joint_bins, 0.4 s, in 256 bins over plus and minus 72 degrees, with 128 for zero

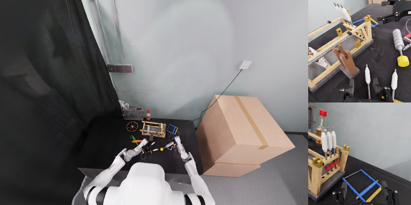R joints 11 33 -27 -80 16 -6 -2, 587 -223 85, 94 31 -12, 33 -90 30, 71. L joints -12 32 39 -100 -18 25 -8, 468 32 59, 67 -59 -46, -71 -69 -14, 41. Camera -54 -29 1213, 69 3 -73, 7 -100 3

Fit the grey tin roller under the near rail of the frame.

128 128 128 128 128 128 128 255 120 116 139 130 126 147 121 147
